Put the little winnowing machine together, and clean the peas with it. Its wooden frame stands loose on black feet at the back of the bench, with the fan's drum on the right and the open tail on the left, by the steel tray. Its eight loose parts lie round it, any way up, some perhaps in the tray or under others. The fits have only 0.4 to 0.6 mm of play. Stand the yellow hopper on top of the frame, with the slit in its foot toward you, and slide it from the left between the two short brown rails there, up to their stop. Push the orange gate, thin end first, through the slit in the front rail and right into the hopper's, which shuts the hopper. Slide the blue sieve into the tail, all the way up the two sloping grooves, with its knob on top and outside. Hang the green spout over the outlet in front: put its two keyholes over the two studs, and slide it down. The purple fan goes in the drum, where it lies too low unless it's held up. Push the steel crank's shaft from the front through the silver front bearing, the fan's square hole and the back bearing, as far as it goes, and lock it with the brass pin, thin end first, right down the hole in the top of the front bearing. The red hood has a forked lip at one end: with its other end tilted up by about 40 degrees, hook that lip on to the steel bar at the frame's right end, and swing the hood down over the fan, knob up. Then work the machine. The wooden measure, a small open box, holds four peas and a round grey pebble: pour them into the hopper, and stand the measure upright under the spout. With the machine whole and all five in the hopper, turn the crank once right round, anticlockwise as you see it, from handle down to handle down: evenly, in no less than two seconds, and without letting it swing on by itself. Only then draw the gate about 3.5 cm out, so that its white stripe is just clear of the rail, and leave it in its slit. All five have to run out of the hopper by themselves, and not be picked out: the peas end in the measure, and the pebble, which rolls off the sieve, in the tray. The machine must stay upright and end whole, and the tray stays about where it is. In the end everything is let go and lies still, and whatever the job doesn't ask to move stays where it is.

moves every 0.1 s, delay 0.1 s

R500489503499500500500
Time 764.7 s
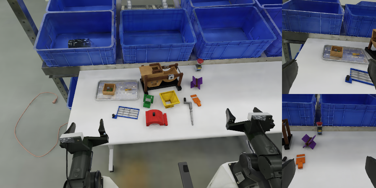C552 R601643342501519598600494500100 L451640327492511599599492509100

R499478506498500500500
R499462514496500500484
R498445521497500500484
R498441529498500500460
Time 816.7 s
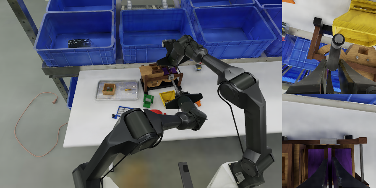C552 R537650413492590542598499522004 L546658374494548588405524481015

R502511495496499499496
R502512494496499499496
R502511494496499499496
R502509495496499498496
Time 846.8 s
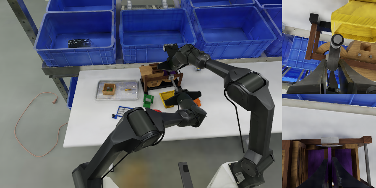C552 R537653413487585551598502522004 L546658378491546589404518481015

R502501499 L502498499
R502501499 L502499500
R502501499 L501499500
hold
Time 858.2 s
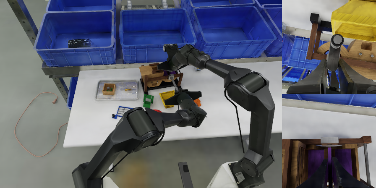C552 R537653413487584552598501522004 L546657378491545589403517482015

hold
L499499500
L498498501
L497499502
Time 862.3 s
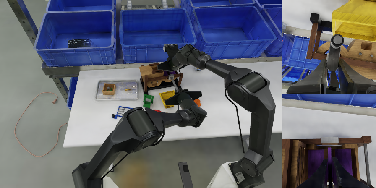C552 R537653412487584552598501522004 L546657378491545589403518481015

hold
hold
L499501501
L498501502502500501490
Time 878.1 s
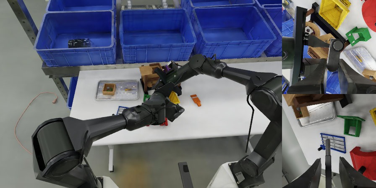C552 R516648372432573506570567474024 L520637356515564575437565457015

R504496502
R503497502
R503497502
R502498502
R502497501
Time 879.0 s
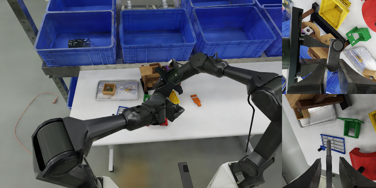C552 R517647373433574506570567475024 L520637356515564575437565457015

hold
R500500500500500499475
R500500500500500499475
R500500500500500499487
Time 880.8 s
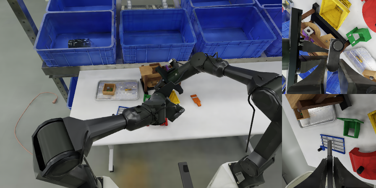C552 R518647373433574507571566475008 L520637355515564575437565457016

R522481508517507505492 L499500501500500500509
R524469523525511509493
R527459539534515508493
R529455548538517506493
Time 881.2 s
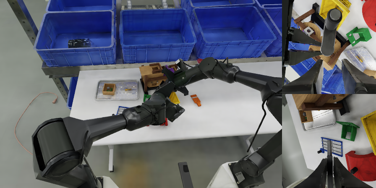C552 R524643373431569521567573484008 L520637355515564575437565458026

R524459547533516503493 L499493491
R519465542527514501493 L497487482
R510473537519511500493 L499485478496498494500
R504478534515508500493 L502489476492497488500
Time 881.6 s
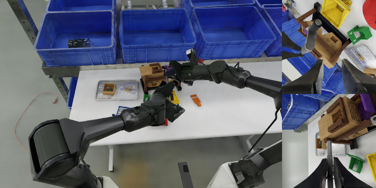C552 R530633384433554551563577501008 L520634353516564576437565458026

R499482527510506500493 L511494481485494475500
R496485523508504500493 L518497486481492465500
R497489517505503500493 L520495493480489459500
R499491513504502500493 L517492500480486457500
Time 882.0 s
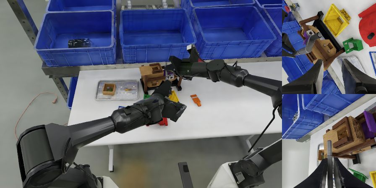C552 R529630390435550558564577506008 L521632348525569568457571444026

R500491511503502501493 L514490504482485456505
R500491510503502501493 L513488506483484456505
R501491510503502501493 L512488507484483455505
R501491510503502500493 L512486508484483455500
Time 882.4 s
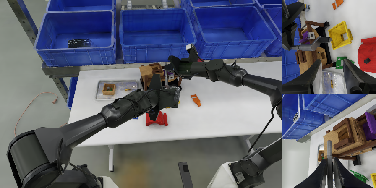C552 R529630390435549558564577506008 L522630350541567563500569427031

R501493508503502500493 L511485509485482454500
R502495505 L509483511486480453500
R502499503 L507482513487478452500
L505480515488477452500
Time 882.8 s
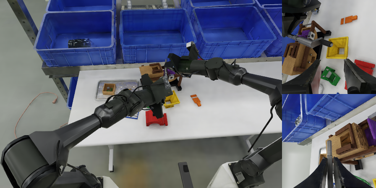C552 R529628392436548560564577507008 L522629353552558562540547422032

L503480516489476453500
L500480517489475453500
L497480517490473454500
L494481519490471454500
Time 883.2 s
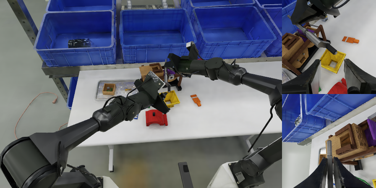C552 R529628393436548561564576507008 L522628355558545568571512431032

L490485520491469457500
L487489520490468459500
L489495517490469464500
L489498515489469466500
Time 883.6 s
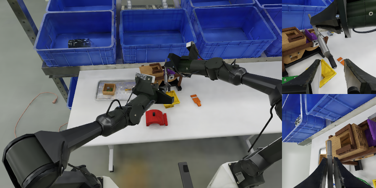C552 R529628393436548561564577507008 L522625358553531579584470455032

L493500511491473472500
L496499509493476477500
L505497510497484485500
L511496511500491490500
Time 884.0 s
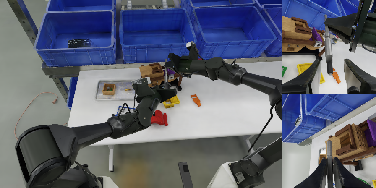C552 R529628393436548561564577507008 L523626360541528587580442481032

L508498514501494495500
L503499517502494498500
L498498514503495500500
L495496511504495500500
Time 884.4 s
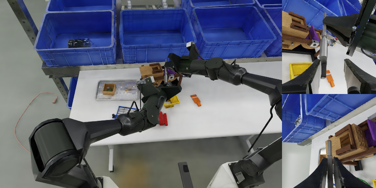C552 R529628393436548561564577507008 L527628363540528587577437486032

L494495508504495500500
L494494506504496500500
L493493506504496500500
L493493506504495500500
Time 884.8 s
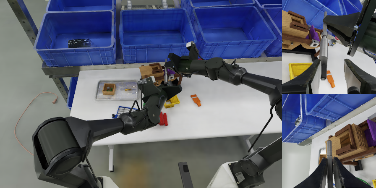C552 R529628393436548561564577507008 L527628364539528588577437486032

L494494505503496500500
L496496504502497500500
L497499502
hold
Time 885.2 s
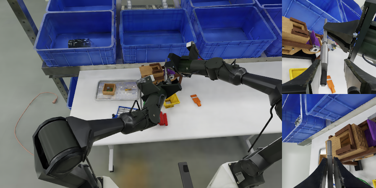C552 R529628393436548561564577507008 L526626365537525590577438486032

hold
hold
hold
hold
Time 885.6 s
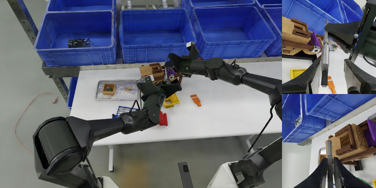C552 R529628393436548561564577507008 L526627365536525590577438487032

L498506500500501503500
L495512501501502505500
L497512504501502504500
L501511507501502503500
L506508512
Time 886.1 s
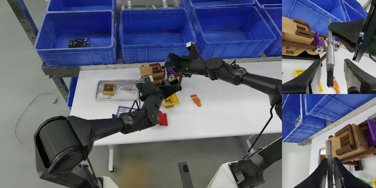C552 R529628393436548561564577507008 L525629366536526590579441486032

L508506515
L509503515
L509502513
L507501510
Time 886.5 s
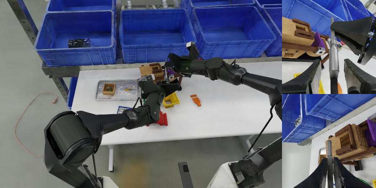C552 R529628393436548561564577507008 L526632371535526590580442486032

L506500508
L504498504
L502497502
L501496500
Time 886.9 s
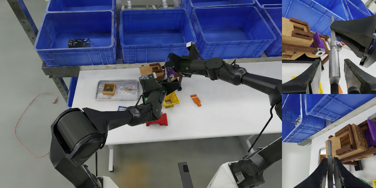C552 R529628393436548561564577507008 L528633374536527590580442486032

L501496500
L501496499
L501496499
L501497499
L500497500
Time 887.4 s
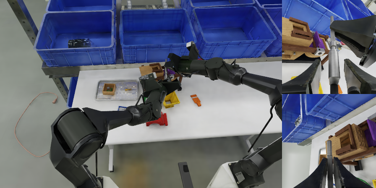C552 R529628393436548561564577507008 L528633374536527589580442485032

L500497500
L500497500
L500498499
L500498499
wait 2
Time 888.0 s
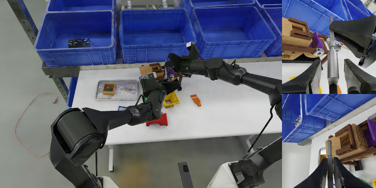C552 R529628393436548561564577507008 L528633374536527589580441485032

hold
hold
hold
L499500500500499500475
L499500500500499500475
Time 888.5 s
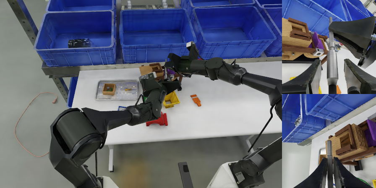C552 R529628393436548561564577507008 L528632374536526589579441485027

L499500501500499500486
L499500501500499500493
L499500501500499500493
L499500501500500500493
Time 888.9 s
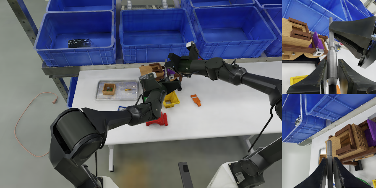C552 R529628393436548561564577507008 L528632374536526589580441485015

hold
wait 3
R500500500500500500514
R500499500500500500511
R500500500500500500509
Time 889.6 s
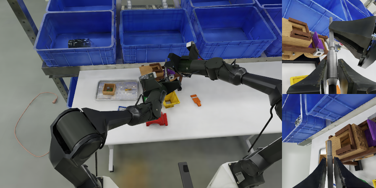C552 R529628393436547561564577507014 L528632374536526589580441485015

hold
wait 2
R507496492
R514492486
R517496482499497495500
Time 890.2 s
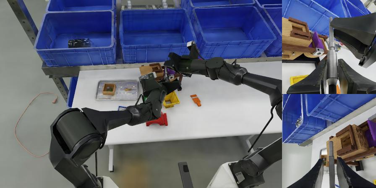C552 R530627392436547562563577507018 L528632374536527589579441485015

R515504481497493490500
R516526491493487477505
R519543502491484466505
R524546521492487459508
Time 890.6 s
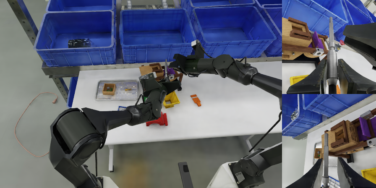C552 R535627388438556555572569511021 L528632374537527589579441485015

R528547534493491455506
R522537541497496458500
R514528542501498461500
R501520534504499469500
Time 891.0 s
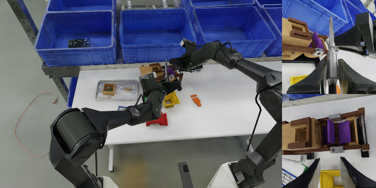C552 R543640399465583543594530517027 L528632374537527589579441485015

R493515527505498475500
R490511519505498483500
R490507513505498488500
R494506508504499493500 L502496500
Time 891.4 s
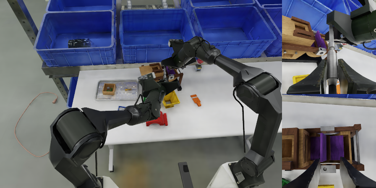C552 R539645407484588545598507521027 L527634374536528589580441487015

R498505504502499495500 L502494500
R501505502502499496500 L502493500
R502505501501499496500 L502493500
R502505501501499496500 L502493500
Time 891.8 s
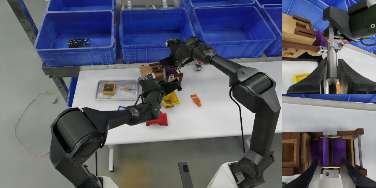C552 R538645408486587547598504521027 L527635374536529589580441487015

R502505501501499496500 L502494500
R502505501501499497500 L502494500
R501504501 L502494500
R501505500 L501494500
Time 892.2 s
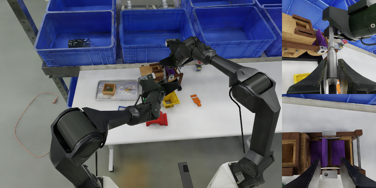C552 R538645408487587548598502522027 L527635374536529589580441487015

R500505500 L501494500
R500504500 L501495500
R500504500 L501495500
R500504500 L501495501
R500503500 L501495501
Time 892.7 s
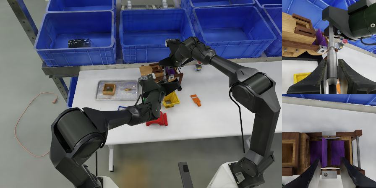C552 R538645408488587548598502522027 L527635374536529589580441487015

R500503500 L501495500
R500502500 L500495500
R500502500 L500495501
R500502500 L500495501
L500496500
L500496500
L500496500
L500497500
L500497500
L500497500
L500497500
L500497500
L500497500
L500498500
L500498500
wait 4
R498504502503501501500
R495506504505501503500
R494510506505501503500
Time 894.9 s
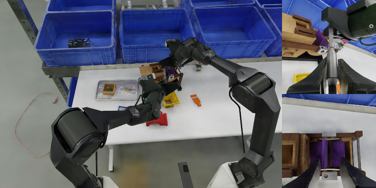C552 R538645409487586549598502522027 L527635374535529589580441487015

R495512507503500501500
R496512506
R497513506
R497513505
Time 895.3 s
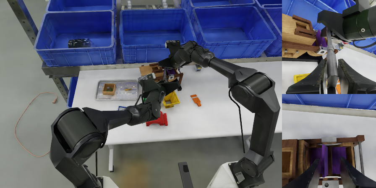C552 R537648411486584553598503520027 L527634374535529589580441487016

R497512505
R496509503 L502499499
R496507502 L503499499
R497506501 L503499499
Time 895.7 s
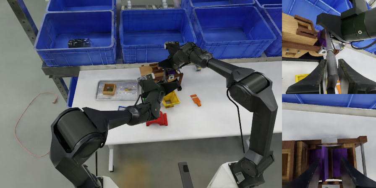C552 R537650412486584553598503520027 L526635374535529589580441488016

R497505501 L503499499
R497505501 L503499499
R497505501 L503499499
R497505501 L502499499
R497505501 L502499499
R497505501 L502499500
R497505501 L502499500
R497505501 L502499500
R497505501 L502499499
R496505501
R497500500 L501503497
R497495500 L501507495
R496492498499499497500 L502514487
R494489496499499495500 L504523480
R489491491498499490495 L513533484499495510490
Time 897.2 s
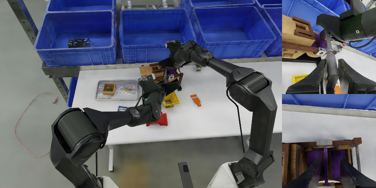C552 R539649413489585552598501519027 L527634373535526590579440487016

R485492488499498487495 L522540491498490519490
R482493486499498489500 L525547498497486527490
R491489489500500492500 L511559508494479529490
R499477498503502497500 L498578511488479528490
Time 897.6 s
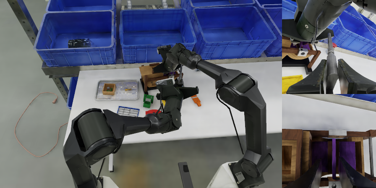C552 R534654409500588547596487523023 L542629368529517594586452482015

R501474500504502500500 L493584510486483525490
R501474500504501502500 L493581508487487521490
R501473500504501502500 L493580509487488520490
R500473500504501502500 L491575509488490518490
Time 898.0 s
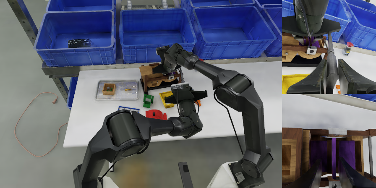C552 R534655409504588547596484523023 L547637370509520597595469498015

R500475500504501502500 L490568509488492516490
R501479500504501502500 L486559508489495512490
R502486501503501502500 L483554508489496509490
R502494501 L482551507489498507490
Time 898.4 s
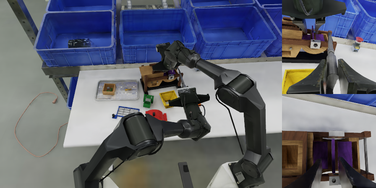C552 R534649409502587549596485522023 L549643370500521598598479504015

L482550506489498506490
R501502501 L483550506489498506490
R501502501 L483550506489498506490
R501502501 L485546505489499506490
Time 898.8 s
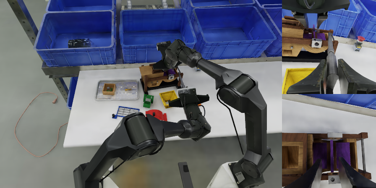C552 R534648409502587550597486521023 L549645370499523597598480506015

R501502501 L488534504492500504490
R500502501 L493519502495500502490
L497507500
hold
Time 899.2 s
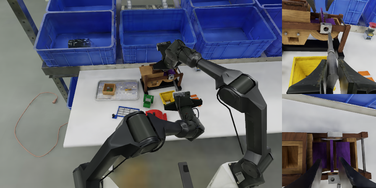C552 R534648409502587550597485521023 L545655372497531595598485508015

hold
hold
L499499499502499498490
L498499499504497497490
L498498499506496496490
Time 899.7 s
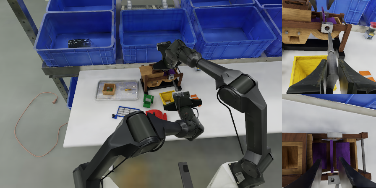C552 R534648409502587550597486521023 L544656372496531595598483509015

L498496499507496496490
L500494500506498498490
L501494501505499499490
L501494501504500501490
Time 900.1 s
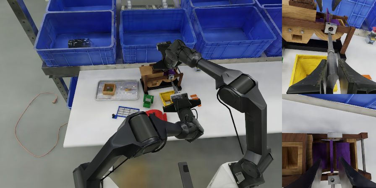C552 R534648409502587550597486521023 L543656372494528596597479512015

L501494500503500501490
L501494500
L501495500
L501494500
L501495500
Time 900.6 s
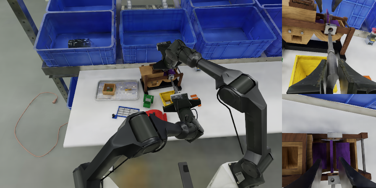C552 R534648409502587550597486521022 L543656372494527596597479512015

L501496500
L501498500
hold
hold
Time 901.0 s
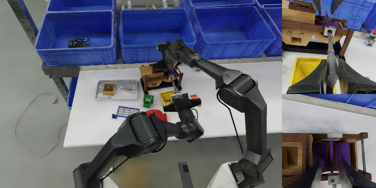C552 R534648409502587550597486521022 L544655372494525597597479512015

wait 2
L500499500
L500498500
L499498500
L499498501
L498499503
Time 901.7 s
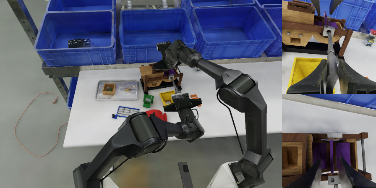C552 R534648409502587550597486521022 L544655372494525597597479511015

L498499505
L497499507
L496500510
L497501511
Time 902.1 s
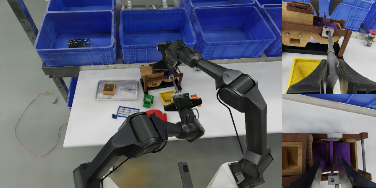C552 R534648409502587550597486521022 L544654372494525597597479511015

L497502512
L498502511
L499501509
L501501507
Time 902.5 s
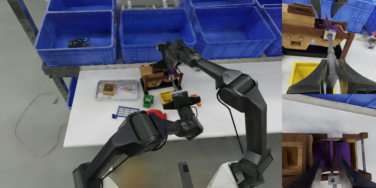C552 R534648409502587550597486521022 L543654375493524597597480512015

L501501505
L501501504
L501501503
L501501503
L501501503
L501501503
